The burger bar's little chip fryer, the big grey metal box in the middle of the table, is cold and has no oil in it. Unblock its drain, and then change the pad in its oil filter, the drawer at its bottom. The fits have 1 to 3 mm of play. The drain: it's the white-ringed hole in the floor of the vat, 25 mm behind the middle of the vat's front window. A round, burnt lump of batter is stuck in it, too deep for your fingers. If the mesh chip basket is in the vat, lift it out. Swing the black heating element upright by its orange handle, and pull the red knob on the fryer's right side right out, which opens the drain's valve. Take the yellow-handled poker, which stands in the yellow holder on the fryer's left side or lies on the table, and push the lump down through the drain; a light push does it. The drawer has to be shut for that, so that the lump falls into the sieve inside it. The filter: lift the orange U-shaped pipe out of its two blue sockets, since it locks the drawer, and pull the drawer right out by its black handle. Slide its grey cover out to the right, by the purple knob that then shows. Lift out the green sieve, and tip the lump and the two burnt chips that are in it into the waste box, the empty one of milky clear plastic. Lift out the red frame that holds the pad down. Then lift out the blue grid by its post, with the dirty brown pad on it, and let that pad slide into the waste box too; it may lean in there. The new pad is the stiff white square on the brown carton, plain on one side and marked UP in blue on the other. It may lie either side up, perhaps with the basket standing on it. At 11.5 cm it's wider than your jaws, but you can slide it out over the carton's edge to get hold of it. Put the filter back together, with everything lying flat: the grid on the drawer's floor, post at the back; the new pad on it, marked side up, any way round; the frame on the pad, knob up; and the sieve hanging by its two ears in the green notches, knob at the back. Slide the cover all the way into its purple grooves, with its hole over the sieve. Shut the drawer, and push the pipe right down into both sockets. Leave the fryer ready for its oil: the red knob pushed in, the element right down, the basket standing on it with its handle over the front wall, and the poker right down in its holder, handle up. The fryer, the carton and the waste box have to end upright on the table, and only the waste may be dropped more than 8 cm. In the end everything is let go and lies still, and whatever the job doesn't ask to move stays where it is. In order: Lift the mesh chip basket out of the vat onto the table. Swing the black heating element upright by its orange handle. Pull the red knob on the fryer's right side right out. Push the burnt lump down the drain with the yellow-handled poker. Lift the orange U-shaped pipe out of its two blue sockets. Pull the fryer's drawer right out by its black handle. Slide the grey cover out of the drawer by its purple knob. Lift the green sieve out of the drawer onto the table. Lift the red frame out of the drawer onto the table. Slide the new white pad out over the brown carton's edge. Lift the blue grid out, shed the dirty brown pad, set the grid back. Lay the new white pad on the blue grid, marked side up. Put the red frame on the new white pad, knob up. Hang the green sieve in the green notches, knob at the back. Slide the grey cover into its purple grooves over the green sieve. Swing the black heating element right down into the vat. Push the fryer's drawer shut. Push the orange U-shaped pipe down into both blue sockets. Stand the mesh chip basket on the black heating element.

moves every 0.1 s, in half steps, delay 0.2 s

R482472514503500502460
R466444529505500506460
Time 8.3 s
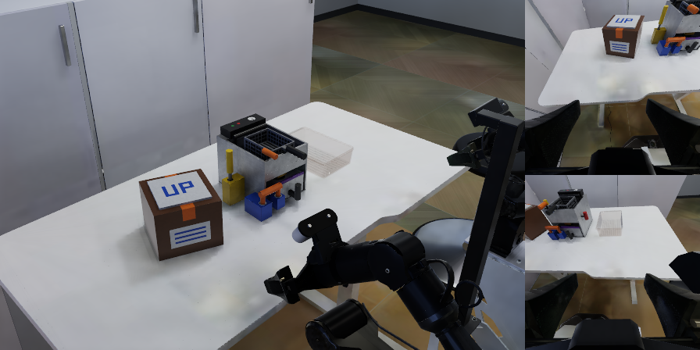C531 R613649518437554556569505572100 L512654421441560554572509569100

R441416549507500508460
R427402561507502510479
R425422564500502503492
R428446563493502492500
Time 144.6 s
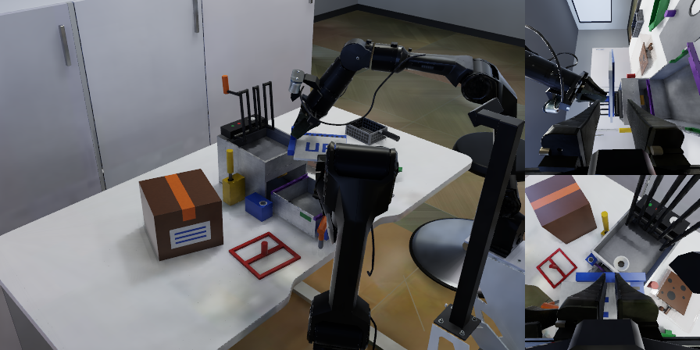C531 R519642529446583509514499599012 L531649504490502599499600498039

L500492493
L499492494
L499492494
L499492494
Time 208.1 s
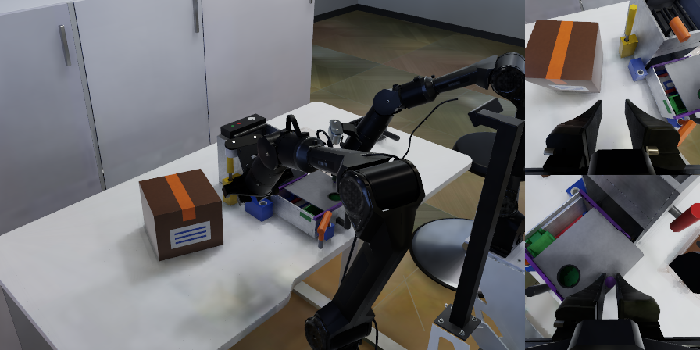C531 R544673530451587504504498600013 L493656481475581553590498544034

R482504484
R481502486
R481502486
R482504487
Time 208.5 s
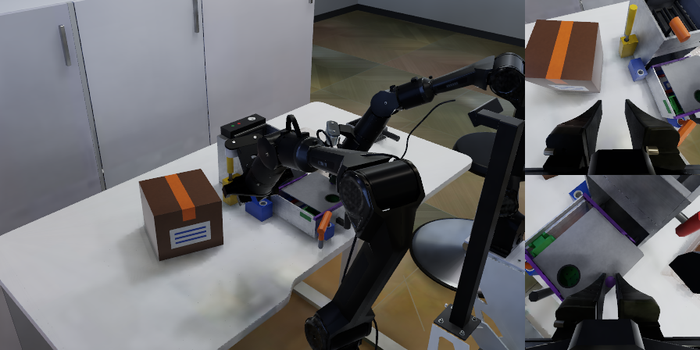C531 R542673529452587504504498600013 L493656481475581553590498544034

R482504484
R480502483
R479502482
R476502479
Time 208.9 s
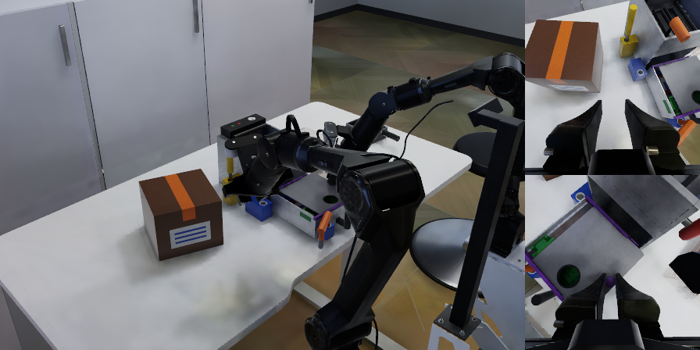C531 R541673528452588504504497600014 L493656481475581553590498544034

R476502479
R479502484
R486502489
R490502493
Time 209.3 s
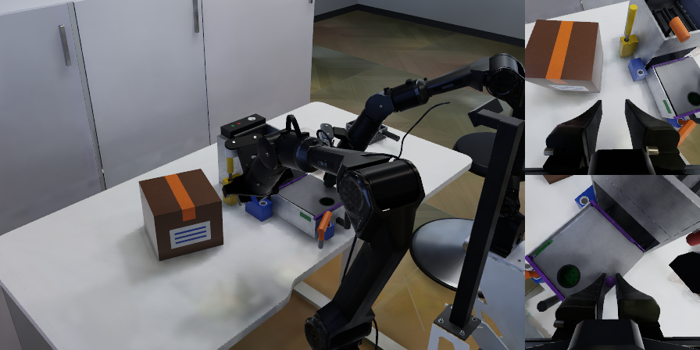C531 R539673525452588504504498600014 L493656481475581553590498544034

R491502496
R491502496
R491502496
R492502497
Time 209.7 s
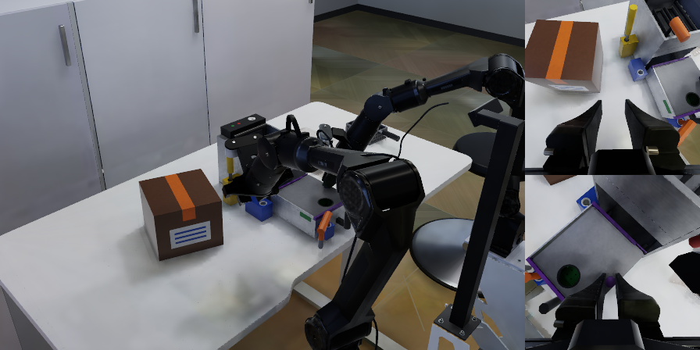C531 R538673525452588504504498600014 L493656481475581553590498544034

R494502498
R494502498
R494502498
R494502498
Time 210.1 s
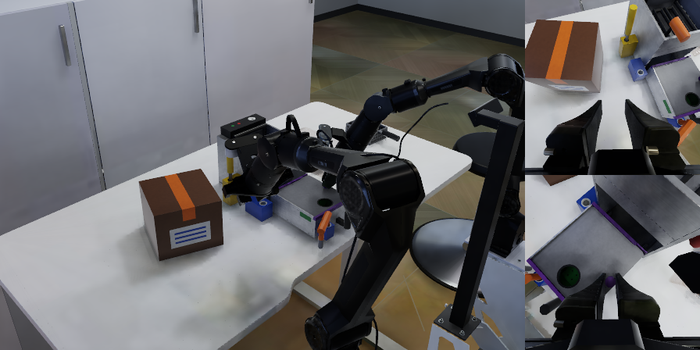C531 R538673525452588504505498600014 L493656481475581553590498544034

R497500498
R500500500
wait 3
R500500500500500500517
R500500500500500500517
R500500500500500500513
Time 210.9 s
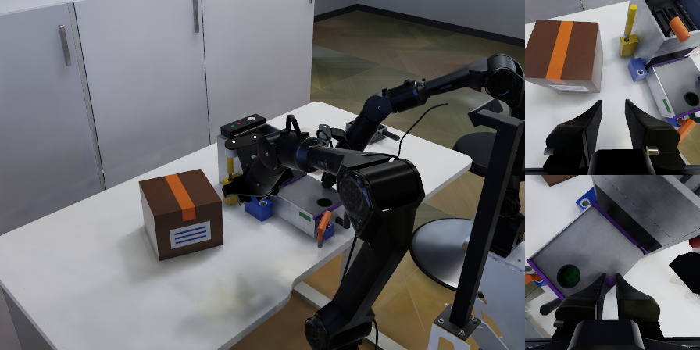C531 R538673525452587504505498600015 L493656481475581553590498544034

R506502502
R508504503
R508504503
R508504503
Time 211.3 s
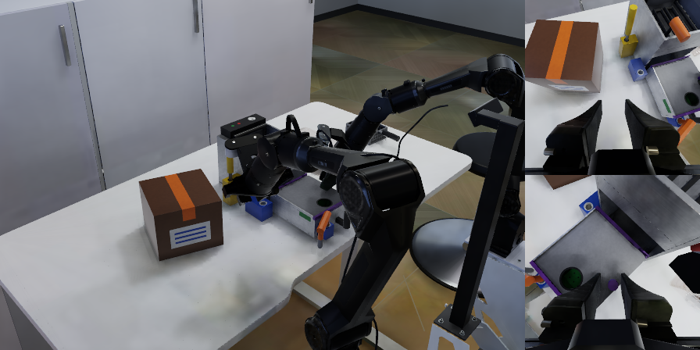C531 R537673524450587504504497600029 L493656481475581553590498544034

R522476501
R534450498
R531448498
R512456471496498509500
R493466445491496518500
R484472428488494523500
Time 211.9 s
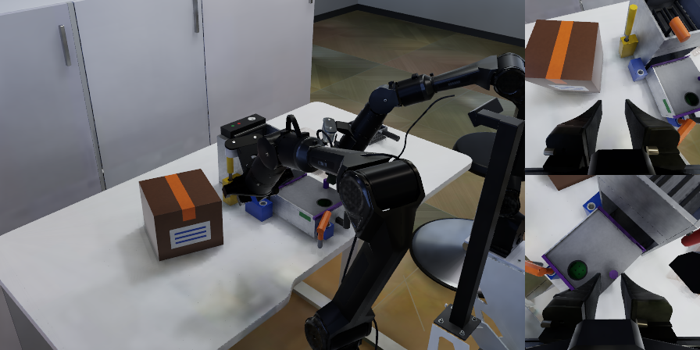C531 R540668523451587503504499600029 L493656481475581553590498544034

R478480416485496526500
R475486414484498528500
R474490411483500530500
R480490440489500522500
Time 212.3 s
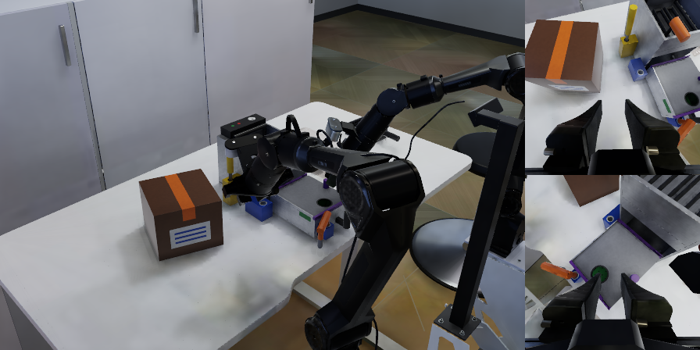C531 R538665513443582496503507600029 L493656481475581553590498544034

R488490439489506524500
R494492431487510528500
R496494432485510526500
R514504441486520525471
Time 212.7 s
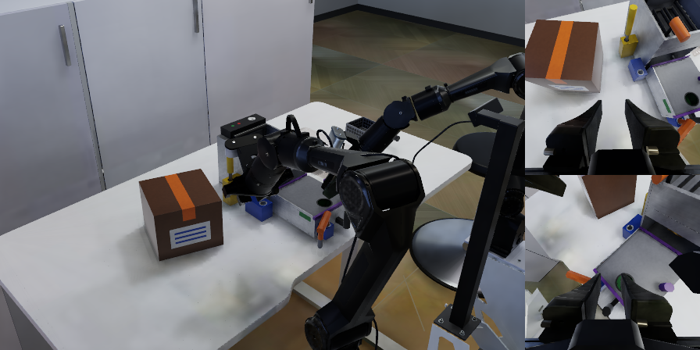C531 R535665501433574491503515599029 L493656481475581553590498544034

R533514450488532526471
R554524478498538519485
R565530506504540511500
R561526525509534504500
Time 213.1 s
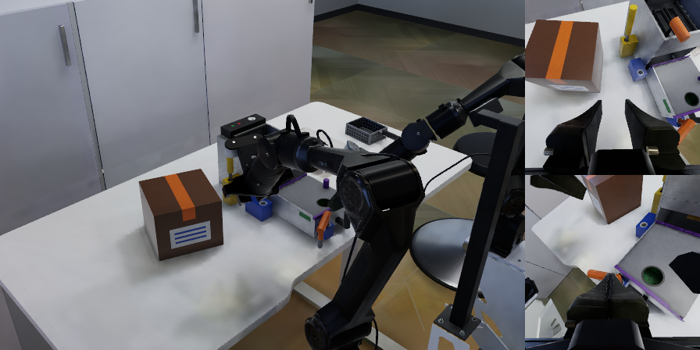C531 R539668490424564494511522597000 L493656481475581553590498544034

R564528535513532500500
R566528539516530499500
R563528539517528498500
R563528547519528494500
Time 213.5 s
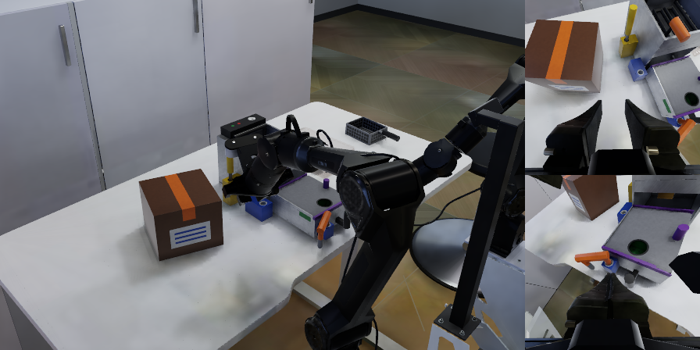C531 R549673493423563512530519593000 L493656481475581553590498544034

R562528554523530492500
R553522547519524494500
R509518544518520493500
R470518543518518493500
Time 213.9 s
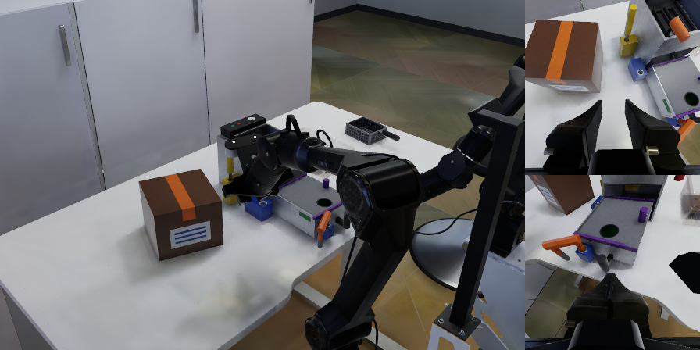C531 R558678499428563530545509589000 L493656481475581553590498544034

R446512552514512495500
R436504559510506497500
R435498564506500499500
R435498561503494500500
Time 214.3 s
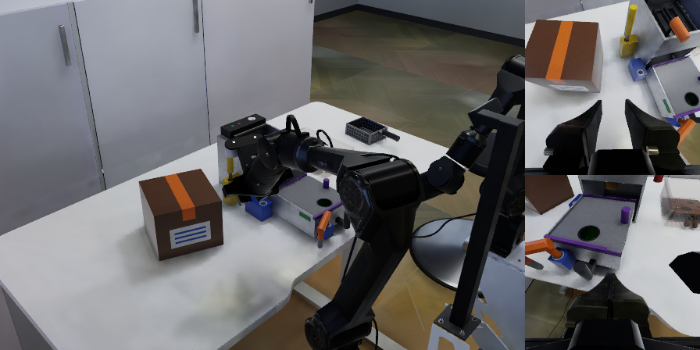C531 R555681507435563542555501584000 L493656481475581553590498544034

R435496564504494501500
R435494564504494501500
R435494564
R435494564
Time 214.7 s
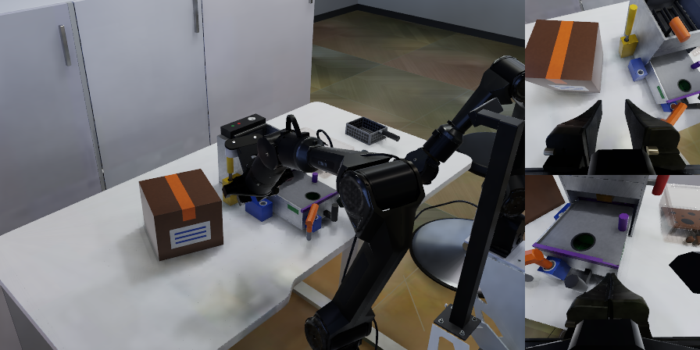C531 R545682518435563543555499584000 L493656481475581553590498544034

R436494562
R443494557
R455494544
R462494537
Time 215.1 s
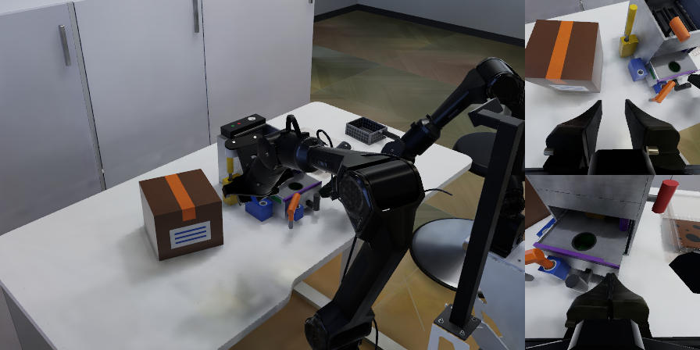C531 R535682528435563542554500584000 L493656481475581553590498544034

R467494530
R470494527
R477494520
R482494517
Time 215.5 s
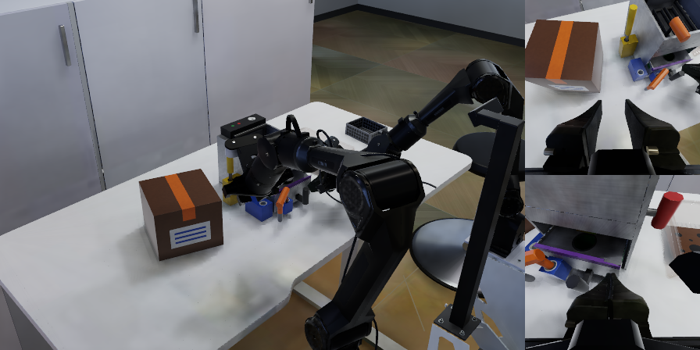C531 R529682534435563542555501584000 L493656481475581553590498544034

R484494515
R482494517
R486494512
R486494512
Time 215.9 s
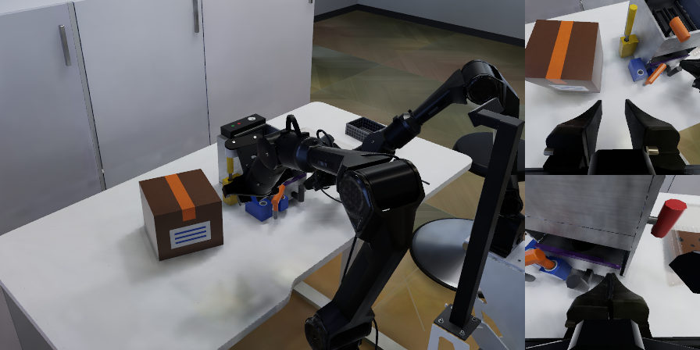C531 R527682537435564542554501584000 L493656481475581553590498544034

R485494514
R484494515
R489492512
R492492511
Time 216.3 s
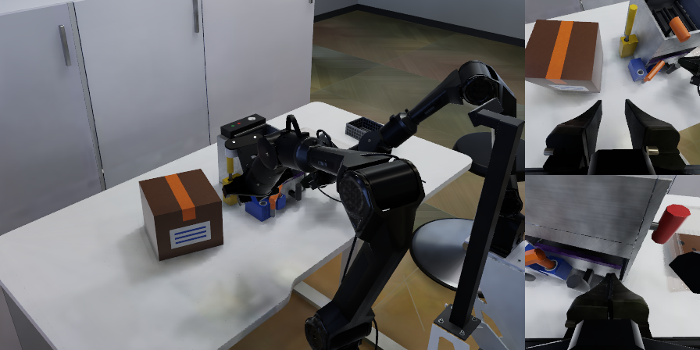C531 R525682538435564541554500584000 L493656481475581553590498544034

R493490512505502504500
R493490512505502504500
R493490512505502504500
R493488512506502502500
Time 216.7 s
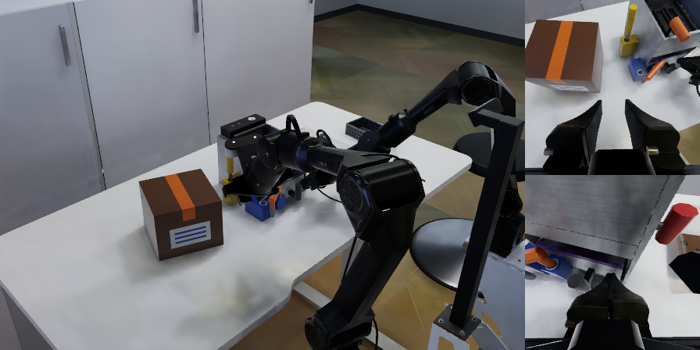C531 R525682538435564540553500585000 L493656481475581553590498544034

R493490512506502502500
R493488512506502502500
R493490512505502504500
R493490512505502504500
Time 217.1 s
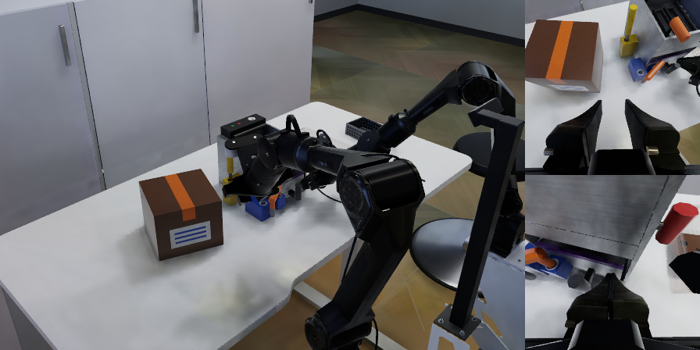C531 R525682538435564540553500585000 L493656481475581553590498544034

R493490512505502504500
R493488512505502504500
R493488512505502504500
R493488512505502504500
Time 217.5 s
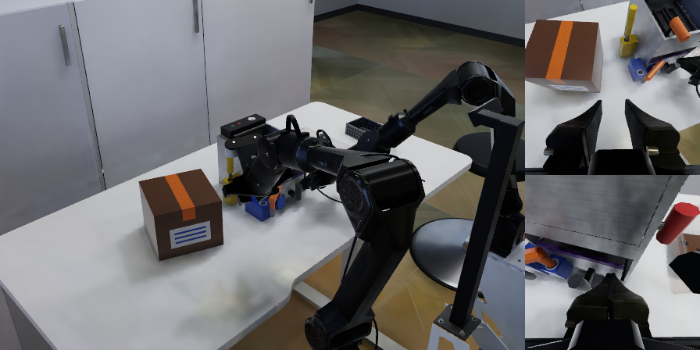C531 R525683538435564540553500585000 L493656481475581553590498544034

R493488512506502502500 L516510519494490491540
R493488512505502504500 L530518537487480480540
R493488512505502504500 L541524553484468478534
R495488514505502504500 L544522558483462480515
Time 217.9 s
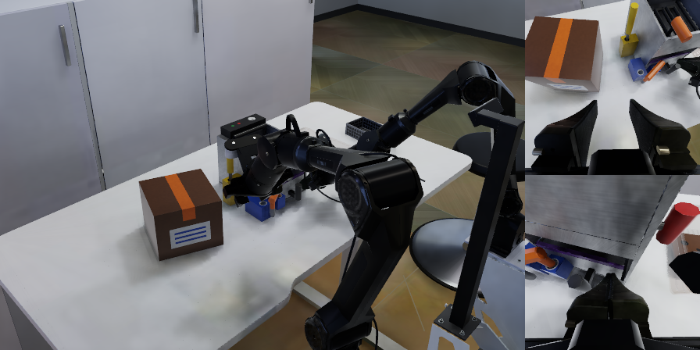C531 R525683538435564540553500585000 L494657483476582551588496546057

R513480492505502504500 L541520558485458486505
R533472470 L539518559488454493500
R532474471 L524508538491466498500
R550476480505502504540 L522504534496468502500
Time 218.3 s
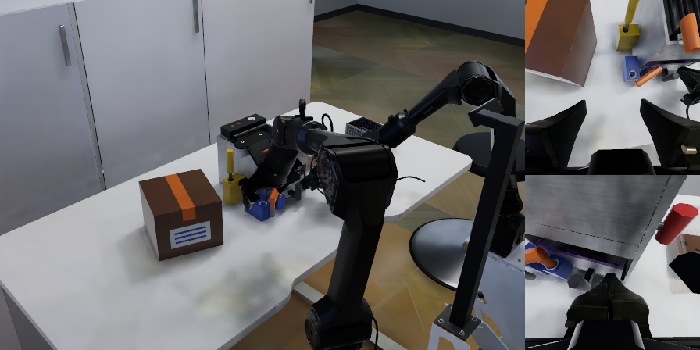C531 R526682538435564541553500585000 L501662493477589538577493563081

R566476495508504503540 L524502538498468506500
R566476502508506503534 L521500536500470507500
R550474527508508506514 L522498534503470510500
R536474552511508508500 L522496531504472511500
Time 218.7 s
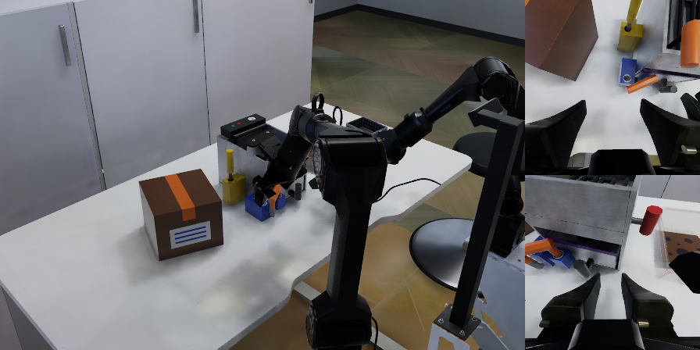C531 R534678536435561545556498583036 L506665499470590531564495577081

R533472572512510511500 L522496534507468510500
R523478552511506508500 L516494525506478509500
R521476553510506507500 L516492522507478510500
R522474561511506508500 L519490524509478512500
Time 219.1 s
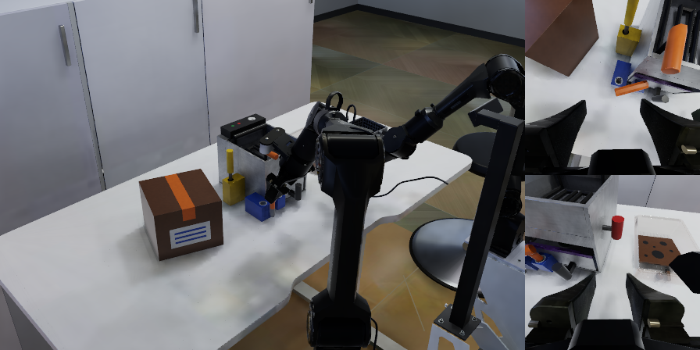C531 R540675544436556552560496580044 L510666505462588527552496585081

R525470576513510510500 L521490528512474514500
R519478552508506509500 L516490522509482512500
R522478551510506507500 L512490517510484510500
R527476558510506507500 L511488516508486509500
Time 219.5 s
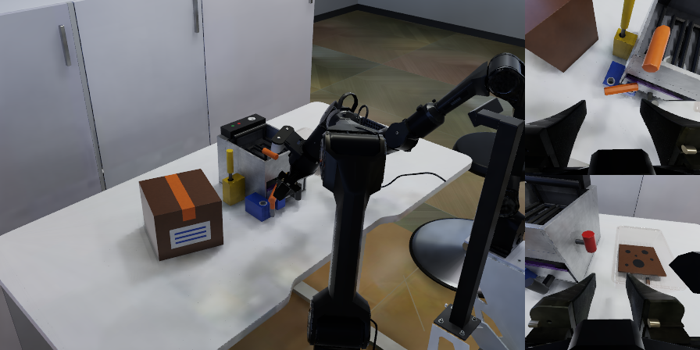C531 R543671555436551558564494576044 L513666510455585527543495590081

R533474572511508508500 L512486517510484510500
R523480550510504507500 L509486512507488508500
R527480548508502506500 L505488506505494506500
R533482552508502506500 L499488502502496504500
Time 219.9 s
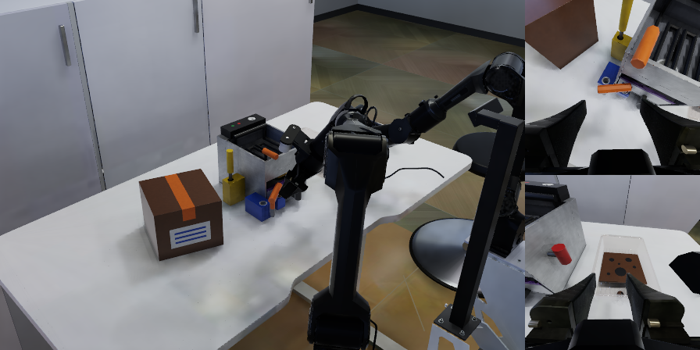C531 R546668565437546563568493573044 L515666513450582527536492593081

R543482567508504506500 L497488500
R550482567508504506500 L498490499
R555486563506504505500 L498490499
R556490562505502504500 L498492499
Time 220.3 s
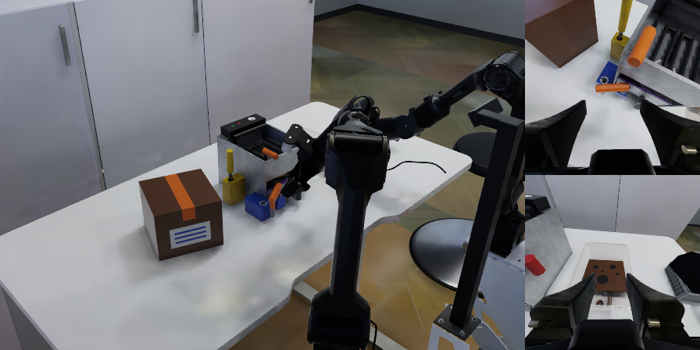C531 R552666575437541567570492571044 L516666513449582526535492593081

R561496555500502503500 L500492500
R563502549 L500496500
R565504546497502500500
R570510540496502499500
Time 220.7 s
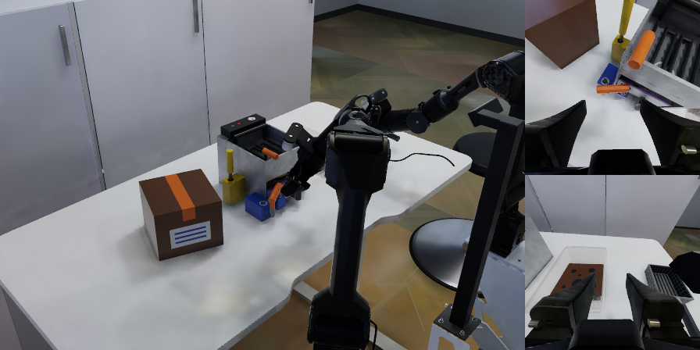C531 R563664587439538569573492568044 L516665513447581526534492594081

R573514532492502497500
R576516529491500496500
R548514516492498497500
R550516510492500497500
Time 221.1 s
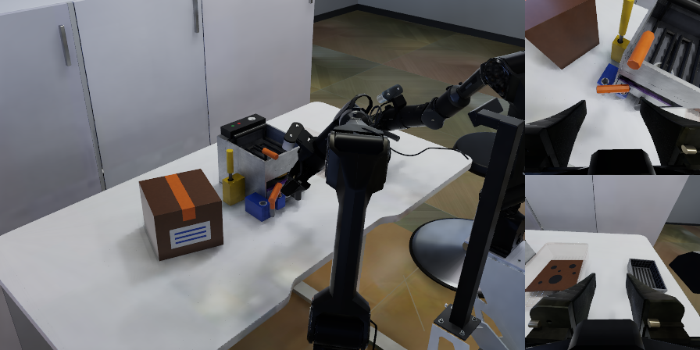C531 R575665594441540570575493566044 L516665513447581526534492594081

R558520509491502496500
R572524511488502496500
R549520504488500496500
R540520497490500497500
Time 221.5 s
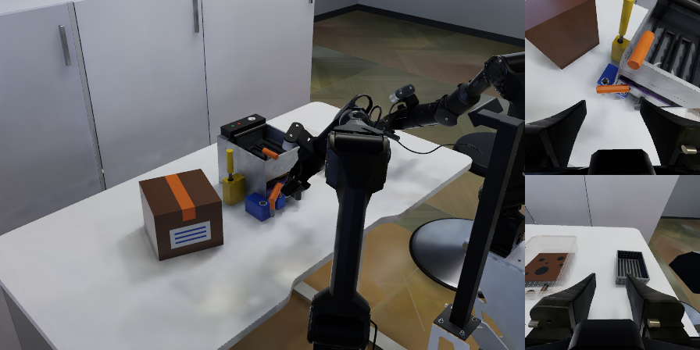C531 R585667597443544569575494566044 L516665513447581526534492594081

R535518496490502497500
R538516499490502497500
R535518496490502497500
R524514495494500498500
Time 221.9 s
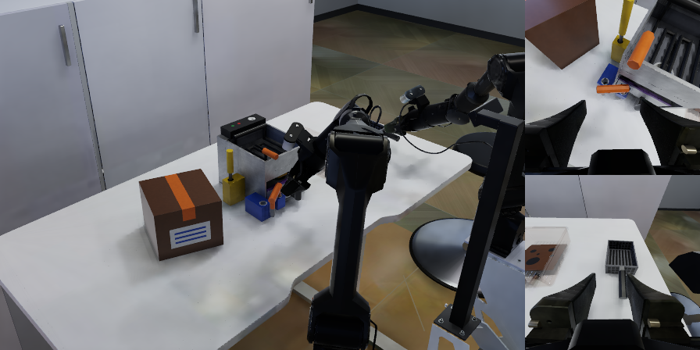C531 R593670598445549567576496565044 L516665513447581526534492594081

R518510496496500499500
R515508496496502499500
R516510495494502498500
R515512494494502498500
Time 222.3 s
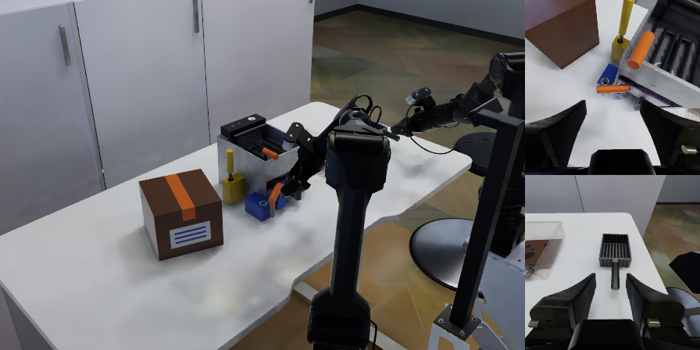C531 R597672598446552566577497564044 L516665513447581526534492594081

R516512495494502498500
R516510495
R511508496
R505506494
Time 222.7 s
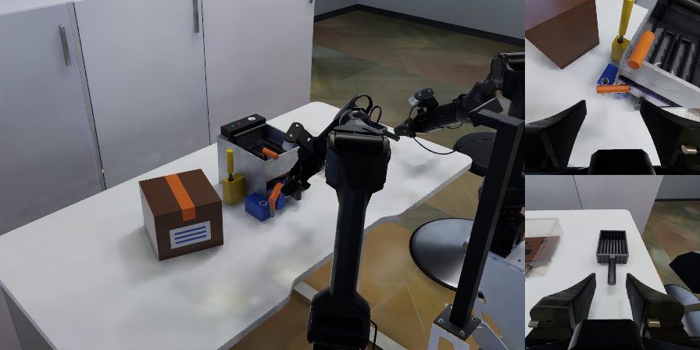C531 R600673598447554566577498564044 L516665513447581526534492594081

R499506494
R499506494
R499506494
R499506494
R499506494
R501506496
R501504496
hold
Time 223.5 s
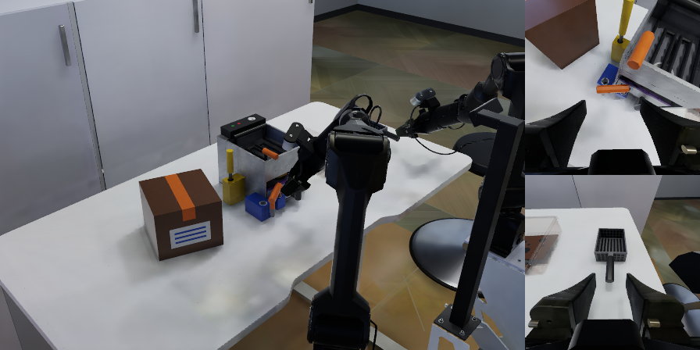C531 R601673598448555565577498564044 L516665513447581526534492594081

hold
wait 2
L491514506502498501500
L482528511500496503500
L475538514499494502500
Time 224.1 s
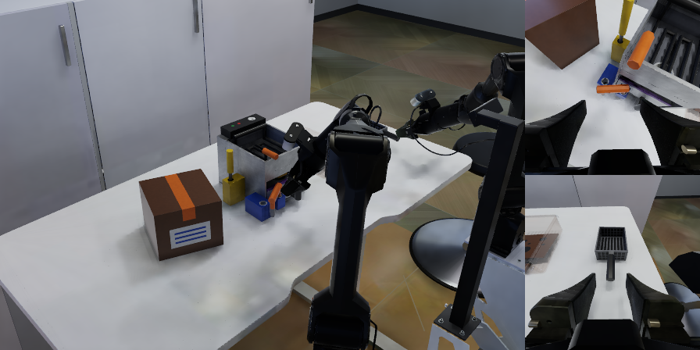C531 R601674597448555565577499564044 L516665513447581526534492594081

L472548514499494502500
L474542511
L477534510500496500500
L484524505
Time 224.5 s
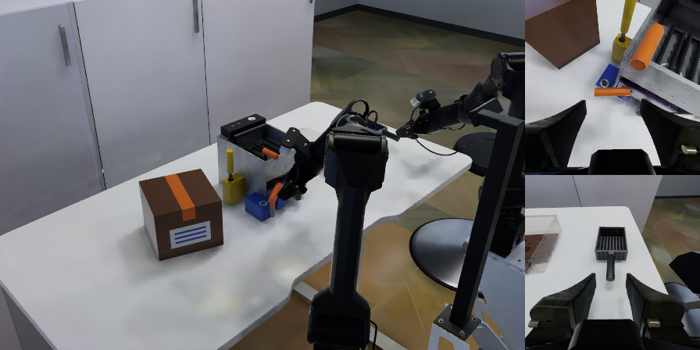C531 R601674597448555565577499564044 L513670515446580525532492595081

L489516502
L488518503
L484526505
L478530506
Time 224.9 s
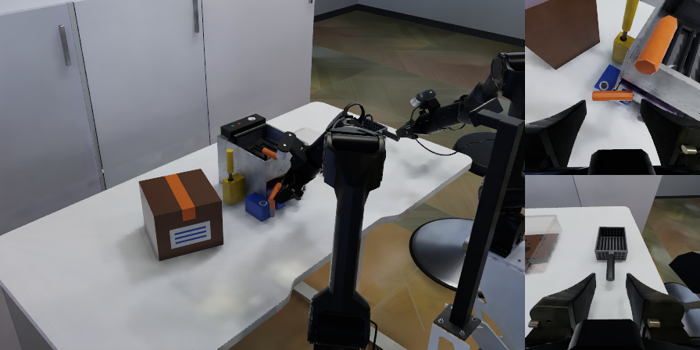C531 R601674597448555565577499564044 L512672515445580524531492595081

L478532506
L483526502
L490518500
L493514500
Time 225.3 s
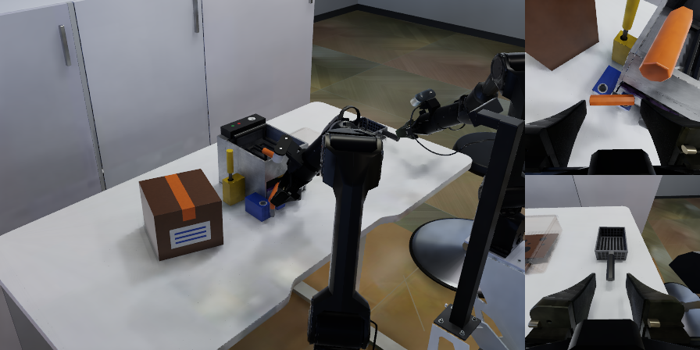C531 R601674597448555565577499564044 L509675516445580524531492595081

L493512500
L494510498
L494510498
L494510498498498499475
L496506499500498500475
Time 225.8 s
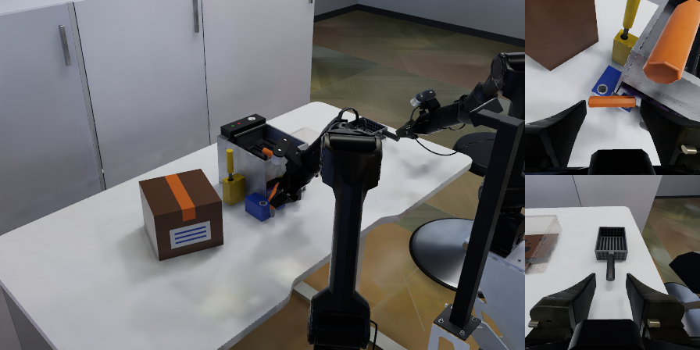C531 R601674597448555565577499564044 L509676517445580524531492595081

L498504499500500500486
L500502500500500500491
L500502500500500500491
L500502500500500500491
